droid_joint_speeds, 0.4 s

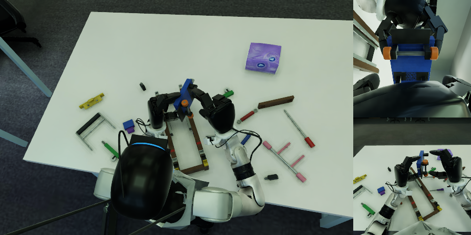R joints -14 -35 18 -20 -34 -11 -33, 299 -46 192, 44 88 -18, 7 17 98, 93, tips -35 31 128, -38 138 122, -56 44 53. L joints -13 11 -22 -5 43 -21 50, 289 0 184, 35 -93 14, 7 18 98, 75, tips 31 40 122, 35 130 124, 53 40 49. Camera -98 -164 902, 42 21 -88, 20 -97 -14

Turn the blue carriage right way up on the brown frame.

[-0.06, 0.09, 0.07, 0.06, -0.10, 0.04, -0.02, 0.06, 0.000, 0.000, 0.000, 0.000, 0.000, 0.000, 0.000, 0.000, 0.000, 0.00, 0.00, 0.00, 0.01, 0.00, 0.00, 0.00, 0.67, 0.000, 0.000, 0.000, 0.000, 0.000, 0.000, 0.000, 0.000, 0.000]
